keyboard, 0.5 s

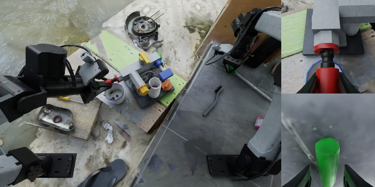R 441 535 362, 25 96 -16, 74 -8 67, 39. L -118 409 212, 66 65 39, 51 0 -86, 23. Camera 692, 0 92 39, 100 0 0

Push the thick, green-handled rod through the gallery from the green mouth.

R> r1 w1 L> d1 w1 x23
